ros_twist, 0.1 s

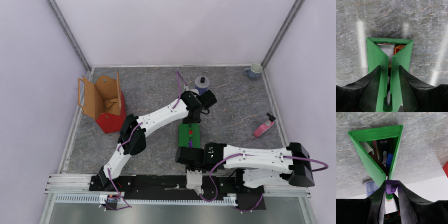R 115 -70 138, 27 22 -94, 2 97 23, 17. L 282 -76 120, 43 1 -90, 4 -100 1, 28. Camera -153 -5 970, 50 4 -87, 2 -100 -4

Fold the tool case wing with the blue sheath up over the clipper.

right_twist: {linear: {x: 0.031, y: 0.001, z: 0.001}, angular: {x: 0.00, y: 0.00, z: 0.00}}
right_gripper: {position: 0.012}
left_twist: {linear: {x: 0.000, y: -0.004, z: 0.002}, angular: {x: 0.00, y: 0.00, z: 0.00}}
left_gripper: {position: 0.024}
